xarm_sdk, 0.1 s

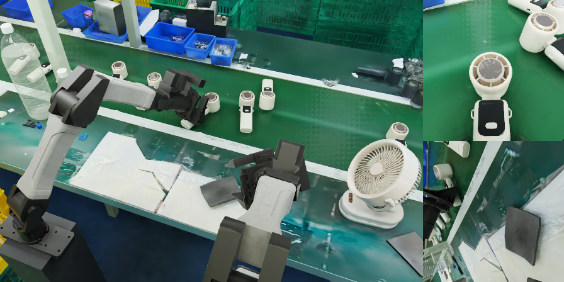R 257 -163 123, 55 52 -65, -48 -44 -76, 74. L 565 66 7, 74 -31 -60, -38 -93 0, 61. Camera -269 -307 811, 66 25 -71, 35 -94 0
right.set_servo_cartesian([256.7, -163.2, 122.6, -130.6, 0.6, -47.1])
right.set_gripper_position(844)
left.set_servo_cartesian([565.4, 66.3, 7.1, 179.7, -53.3, -22.1])
left.set_gripper_position(702)

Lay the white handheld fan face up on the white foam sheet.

left.set_servo_cartesian([567.7, 66.8, 7.7, 179.3, -53.6, -20.8])
left.set_gripper_position(212)
